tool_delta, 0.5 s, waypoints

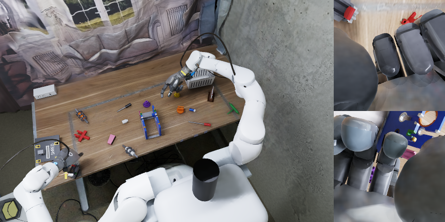R 9 1040 790, -19 48 -85, 34 -78 -52, 95, tips -64 -112 231, -66 -225 230, -8 -128 156, 13 -124 144, 20 -139 139. L -498 1124 412, -44 89 8, 25 3 97, 75, tips -65 132 228, -65 220 225, -16 144 139, 0 148 130, 17 150 127. Camera 1238, 0 83 55, 100 0 0

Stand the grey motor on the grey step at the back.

R500500500 L504487506498503501501
